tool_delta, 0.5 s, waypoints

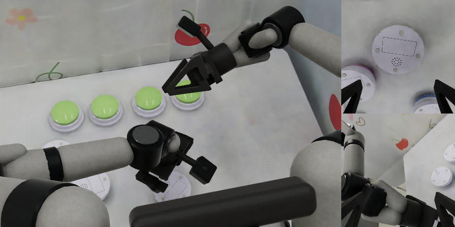R 0 804 591, -86 24 -44, -11 77 62, 89. L -12 1003 509, 0 100 0, -47 0 -88, 90. Camera 1109, 0 83 55, 100 0 0

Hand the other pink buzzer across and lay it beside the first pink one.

done
